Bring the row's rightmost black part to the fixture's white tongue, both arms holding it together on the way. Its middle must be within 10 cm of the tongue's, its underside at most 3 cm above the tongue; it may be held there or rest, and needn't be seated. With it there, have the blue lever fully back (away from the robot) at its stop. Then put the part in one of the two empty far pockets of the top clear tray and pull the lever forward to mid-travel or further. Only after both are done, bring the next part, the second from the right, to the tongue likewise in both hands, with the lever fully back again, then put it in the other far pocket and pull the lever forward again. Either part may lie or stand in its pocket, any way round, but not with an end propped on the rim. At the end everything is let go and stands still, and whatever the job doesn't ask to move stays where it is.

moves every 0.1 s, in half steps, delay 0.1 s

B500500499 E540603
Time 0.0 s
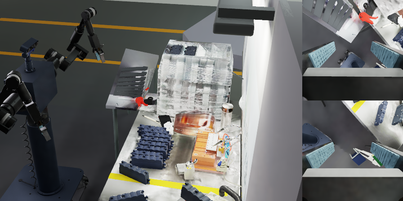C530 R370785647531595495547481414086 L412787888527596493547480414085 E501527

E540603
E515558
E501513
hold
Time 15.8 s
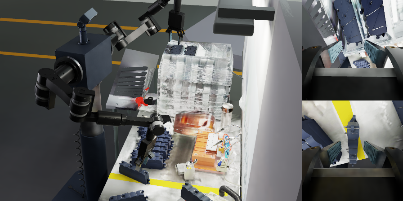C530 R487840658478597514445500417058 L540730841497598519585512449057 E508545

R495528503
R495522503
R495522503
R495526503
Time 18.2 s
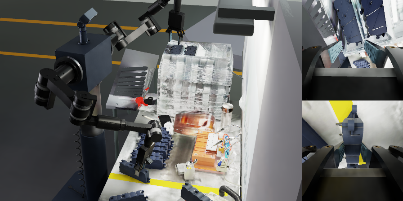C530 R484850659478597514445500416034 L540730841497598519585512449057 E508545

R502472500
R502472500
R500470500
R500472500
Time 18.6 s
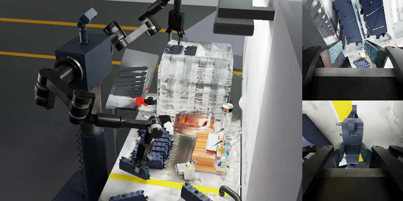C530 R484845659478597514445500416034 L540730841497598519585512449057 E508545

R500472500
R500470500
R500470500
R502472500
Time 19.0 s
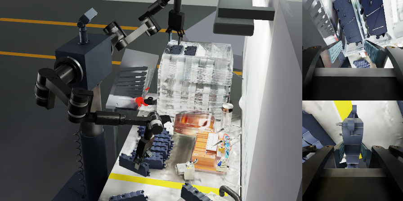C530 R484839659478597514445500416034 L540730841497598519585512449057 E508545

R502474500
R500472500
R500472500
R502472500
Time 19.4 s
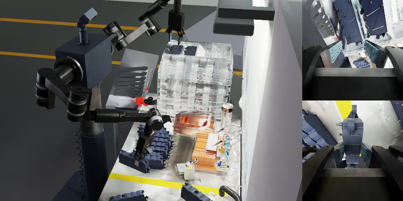C530 R484833659478597514445500416034 L540730841497598519585512449057 E508545

R500470500
R500472500
R500484500
R500494500
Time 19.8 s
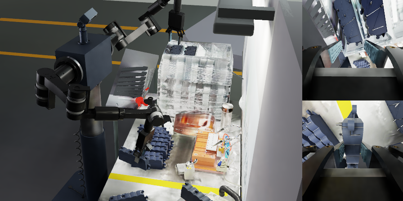C530 R484828659478597514445500416034 L540730841497598519585512449057 E508545

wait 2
B506500500
B510500500
B515501500
B518501500
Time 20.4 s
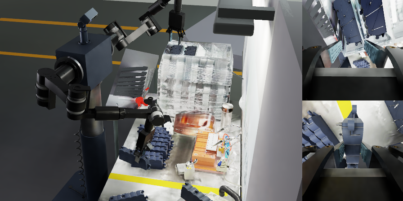C530 R485828659478597514445500416034 L541730841497598519585512449057 E508545

B518502500
B518502501
B518502501
B518502501
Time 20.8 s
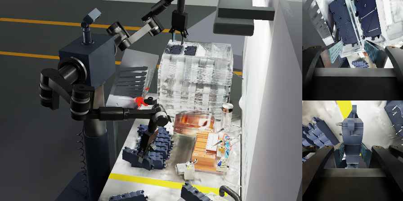C530 R490828658478597514445500416034 L546730840497598519585512449057 E508545

B519501500
B519501500
B519501500
B519501501
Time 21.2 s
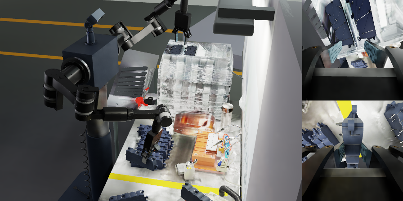C530 R495828657478597514445500416034 L550730838497598519585512449057 E508545

B518502501
B518502501
B518502500
B518502500
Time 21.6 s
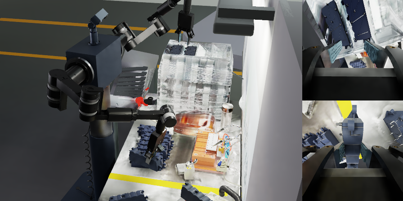C530 R500828656478597514445500416034 L555730837497598519585512449057 E508545

B518501501
B518501501
B519501501
B519502500
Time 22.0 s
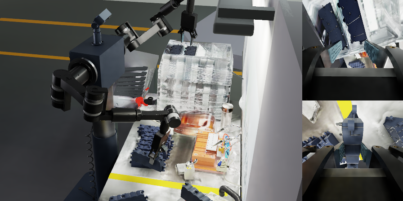C530 R504828655478597514445500416034 L560730837497598519585512449057 E508545

B519502500
B514501501
B509500500
hold
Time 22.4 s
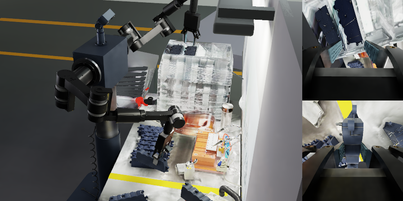C530 R509828654478597514445500416034 L564730836497598519585512449057 E508545

hold
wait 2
R502500510502508498500 L493500489
R505500521502516498500 L489500478500498500500
R506498525502516500500 L488500474500498498500
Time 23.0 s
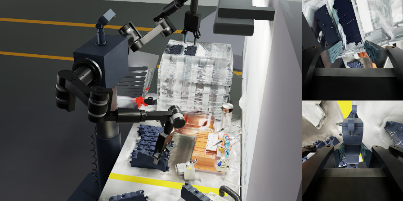C530 R510827655480597515442501419034 L564730834497598519586512450057 E508545

R505498523502514500500 L490500476500498498500
R504500526502516498500 L490498476498498498500
R504500526502516498500 L488498474498498498500
R504498526502516500500 L488500474500498498500
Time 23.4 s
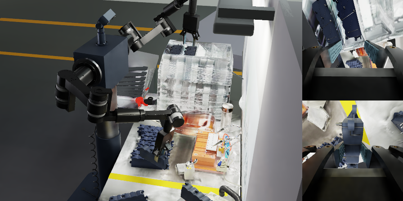C530 R511827661483597519432502427034 L562730829498598519587511452057 E508545

R504498526502516500500 L490500476500498498500
R504500526502516498500 L490498476500498498500
R504500526502516498500 L488498474
R504498526502516500500 L488500474500498498500
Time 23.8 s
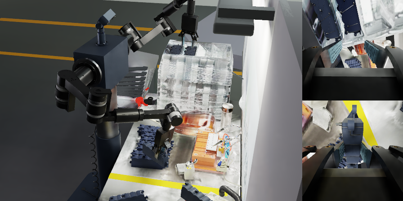C530 R512827666486597522423504436034 L560730824499598518588509453057 E508545

R504498526500516500500 L490500476500496498500
R502500526500514498500 L490500476
R502500528502514498500 L488500474500498498500
R504500526502516498500 L488498472
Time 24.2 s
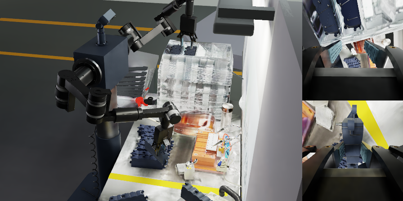C530 R513827672490597524416505446034 L557730819500598518589508456057 E508545

R503500524502516498500 L488498474498498498500
R502498526502516498500 L488500476497498497500
R502498528500516498500 L488500476500498498500
R504500528500516498500 L490500476500498498500
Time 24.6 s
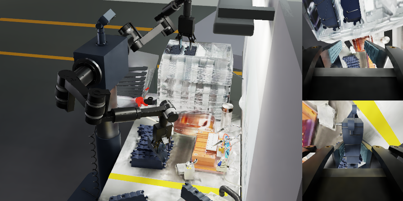C530 R513827678495596526410506457034 L555730813501599517590506457057 E508545

R504500526502514500500 L490500476
R502500526502514500500 L488498476500498498500
R502500528500516498500 L488498474500496498500
R502498528500516498500 L488500474
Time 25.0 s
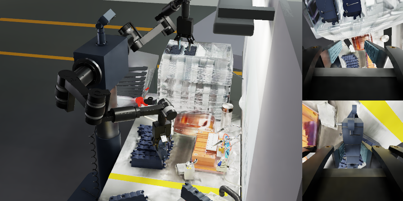C530 R514827683499596527405507469034 L553730808503599516591504459057 E508545

R502498528502514498500 L490500476500498498500
R502500526502514498500 L491498477
R502500528500514498500 L488498476500498498500
R502500526500514498500 L488500476
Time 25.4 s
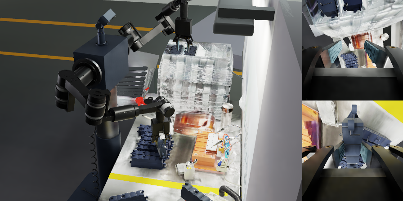C530 R514827689503596527402509481034 L550730803503599516592503461057 E508545

R502500528502514498500 L490500476500498498500
R502500528500514498500 L490500476
R502498526500514498500 L489500478498498498500
R500498516500508498500 L493498487
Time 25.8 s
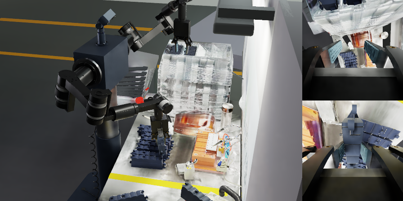C530 R515827695507596526401510492034 L548730798504599516593502463057 E508545

R501500514500506498500 L495498489
R502500518500508498500 L495500485500498498500
R500500520500508500500 L492500483
R502500516500508500500 L493498487
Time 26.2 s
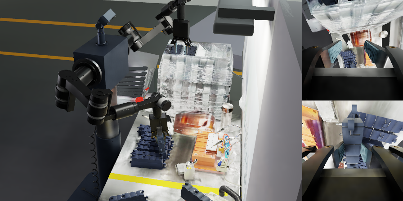C530 R515827698510596526401511498034 L547730795505599515593500464057 E508545

R501498514502508498500 L495498489
R499490515500512498500 L495490487500496498500
R496482519500516498500 L493482485499494496500
R499482515499516496500 L493482485
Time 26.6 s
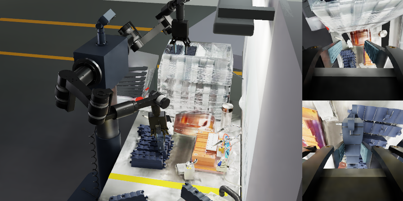C530 R515826702513596525401511507034 L546729792506599515594499466057 E508545

R499482515499516496500 L495482487500496498500
R499480515499516496500 L495480487497496497500
R498486509500508498500 L496486493
R500496502 L498496498
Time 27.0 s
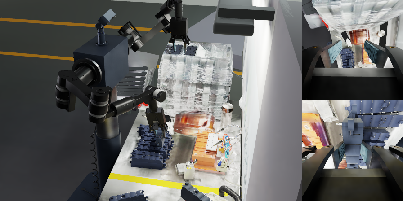C530 R514822705518596523403514519034 L545725789508599514595497468057 E508545

hold
hold
L504510491502498500500
L514538464505494497500
L523576429509490494500
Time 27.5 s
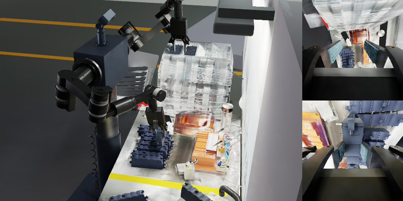C530 R514821706518596523403514519034 L545727788508599515595496469057 E508545

L523616401510488492500
L512648380508488492500
L490676363506492490500
L459692353502496491500
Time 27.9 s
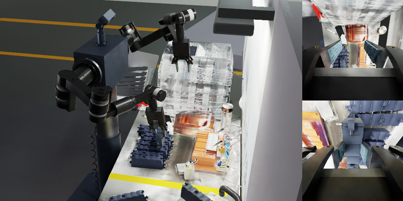C530 R514821706518596523403514518034 L549753766513597521597491479057 E508545

L426696352499500494500
L400680362493502495500
L378662373489502498500
L378626394488504503500
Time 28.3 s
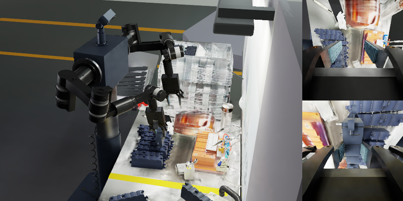C530 R514821706518596523403514518034 L533792735517597518597486482057 E508545

L392592420489504505500
L430552454492502502500
L472518484
L495502497
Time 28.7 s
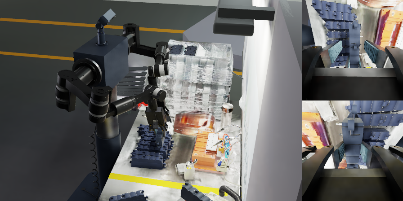C530 R514821706518596523403514519034 L514809721516598511597486481057 E508545

hold
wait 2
L500512502
L502524502
L503526503
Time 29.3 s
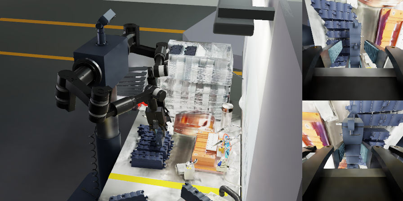C530 R514821706518596523403514519034 L514811721516598511597486481057 E508545

L505524503
L505526503
L505524503
L505524503
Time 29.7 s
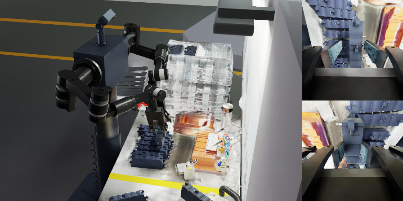C530 R514821706518596523403514519034 L515816722516598511597486482057 E508545

L505526503
L503526503
L502514502500500502495
L500502500500500502495
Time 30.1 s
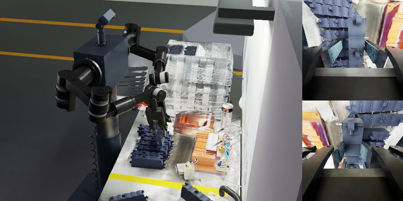C530 R514821706518596523403514519034 L516821722516598511597486481056 E508545

L500500500500500500491
L500500500500500500491
L500498500500500500491
L500498500500500500491
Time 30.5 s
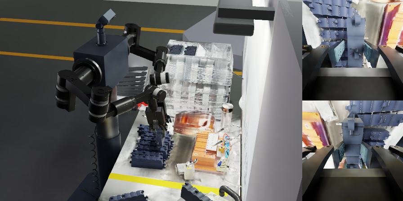C530 R514821705518596523403514518034 L516821722516598511597487481043 E508545

L500500500500500500491
L500500500500500500491
L498500500500500500491
L498500500500500500495
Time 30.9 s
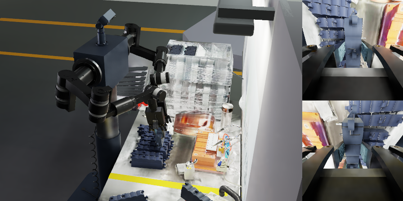C530 R514822705517596523403513518034 L517821722516598511597486482034 E508545

L500498500500500500495
R512498499500500498500 L512498499500500498495
R524496499499500496500 L522498499499500496506
R529494500499498494500 L529496500499498496500
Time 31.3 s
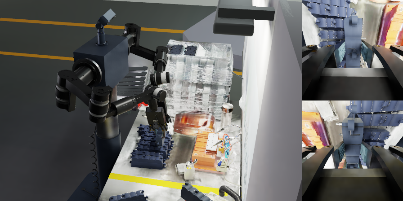C530 R515821705518596523403514518034 L518821722517598511597485482034 E508545

R527496500 L527494500499498496500
R529496500501498496500 L527494500499500494500
R528496498501500494500 L529496500
R526496498 L529496500501500496500
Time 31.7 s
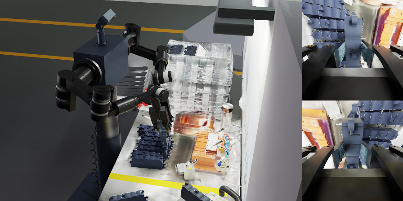C530 R521821706522595523403518517034 L524820722520597511597482483034 E508545

R527496500499498496500 L526496498501498494500
R529496500499498494500 L526496498
R528496498 L529496500499500496500
R528496498499500496500 L529496500499500494500
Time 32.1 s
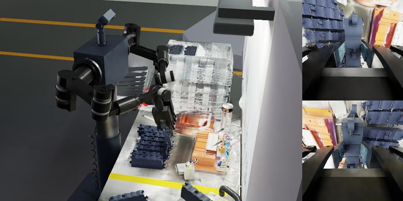C530 R527820705525594523404521516034 L530820722523597511596479484034 E508545

R527496500499500494500 L527496500
R527498500 L527496500499498496500
R529498500499498496500 L527498500499498494500
R531496499499498494500 L529498500499500494500
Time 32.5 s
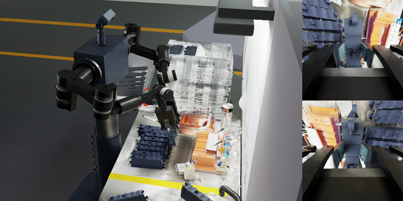C530 R533819705528594522404525515034 L536819722526596510596475485034 E508545

R528496498 L528496498499500496500
R526498498499500496500 L528496498501500496500
R527498500499498494500 L529498500501498494500
R529498500499498494500 L529498500499498494500
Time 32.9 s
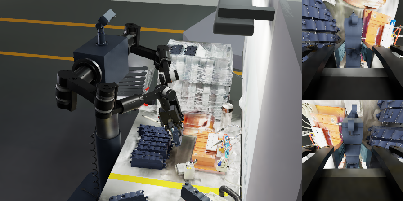C530 R539819705531593522405528515034 L542819721530595510595472485034 E508545

R527498500 L527498500
R526498498501500496500 L527498500499500496500
R528498498501500494500 L527498500499500494500
R529500500499498494500 L528498498499500494500
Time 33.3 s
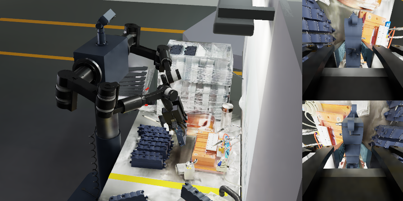C530 R545819705534592522406531514034 L548818722533594510594469486034 E508545

R529500500 L526498498499498496500
R527500500499498496500 L527498500501498496500
R527500500499500494500 L529498500501500494500
R526500498 L528500498
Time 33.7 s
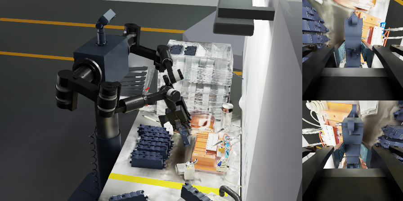C530 R551818705537590521407535513034 L554818721536593509593465487034 E508545

R526500498499498496500 L526500498499498496500
R529500500 L527500500499498494500
R529500500499498496500 L527500500
R529502500499500494500 L529500500499500496500
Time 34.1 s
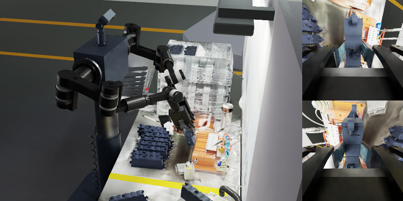C530 R557819704539589521408538512034 L559818721539592509592462488034 E508545

R527502500 L526500498499500494500
R527502500499498496500 L526502498
R527502500501500494500 L527502500499500496500
R527502500 L526502498499498494500
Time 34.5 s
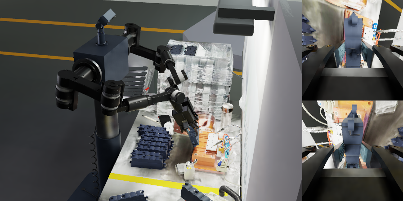C530 R563819704543588521410541512034 L565819721542590509590459488034 E508545

R526502498499498496500 L526502498
R526504498499498496500 L526504498501500496500
R527506500499500496500 L527504500501498494500
R527506500499500496500 L527504500
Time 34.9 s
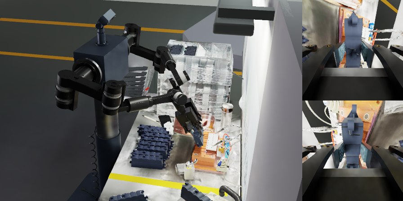C530 R569820704545587521411544511034 L571819721545589509589456489034 E508545

R525504503499498496500 L524504499499500496500
R527506500499498494500 L524506499499500494500
R525508501 L527508500
R526510498499500496500 L526508498499500496500
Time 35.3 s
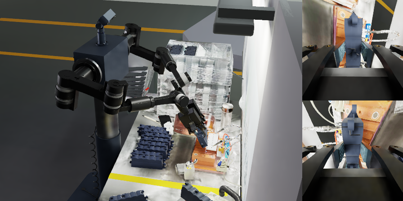C530 R575821704548585520412547510034 L577821721548587509588453490034 E508545

R527508500501500496500 L524506499499498494500
R525508501501498496500 L525508501
R524510499499500496500 L524510499499500496500
R525510501499500496500 L524510499499500494500
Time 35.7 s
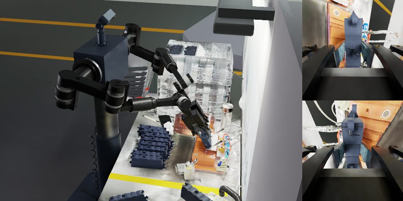C530 R580823704551584521414550509034 L582823720551586508586450491034 E508545

R515506501500500498517 L514506499
R502502500500500498517
R498500500500498498514
hold
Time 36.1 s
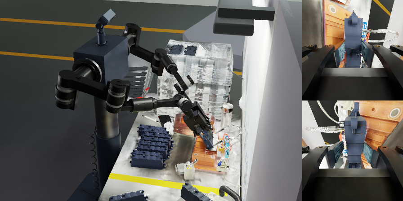C530 R583823704553582520415552510047 L584824720552585508585448491034 E508545

hold
hold
hold
R496496491
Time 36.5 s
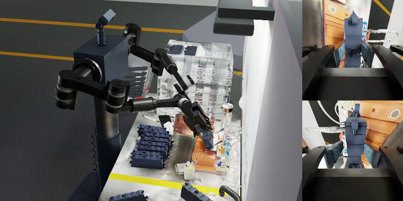C530 R583823703553582520415552509048 L584824720552585508585448491034 E508545

R493490479
R492488475
R492488475
R490488475
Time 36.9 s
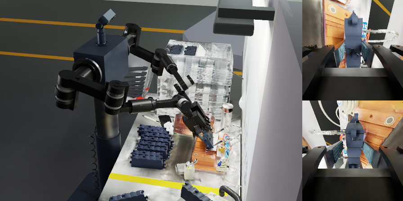C530 R582822700553582521415552509048 L584824720552585508585448491034 E508545

R490486475
R491486477
R491488479
R493492485
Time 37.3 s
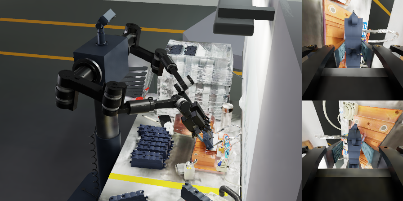C530 R580819695553582521415552509048 L584824720552585508585448491034 E508545

R493490487
R493488487
R493488489
R493490489
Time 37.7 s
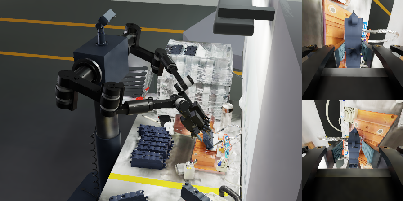C530 R578817693553582521415552509048 L584824720552585508585448491034 E508545

R494492491
R494492491
R496492493
R496494493
